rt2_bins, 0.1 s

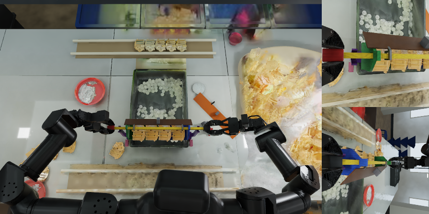R 376 -182 251, -1 97 -26, 100 1 1, 24. L 379 311 256, 3 -47 -88, -100 -1 -3, 24. Camera 74 59 1389, 35 0 -94, 0 -100 0

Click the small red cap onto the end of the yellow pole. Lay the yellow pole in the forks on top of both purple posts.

0 128 128 125 128 128 128 255 128 128 126 128 128 128 255
